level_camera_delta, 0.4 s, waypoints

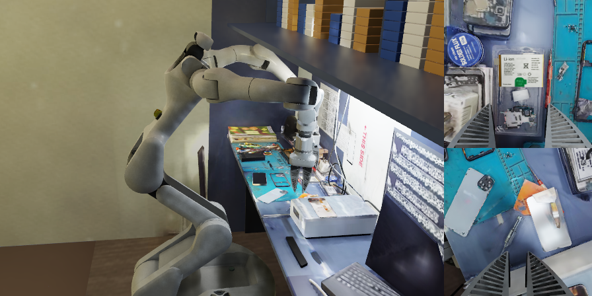R 323 769 1608, -3 100 3, 97 3 -26, 26. L 424 817 1966, 0 100 1, -99 0 -16, 84. Base. Camera 867, 0 34 94, 100 0 0

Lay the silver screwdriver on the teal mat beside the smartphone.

R493543532496549499501 L498501501500500500499 B500500500
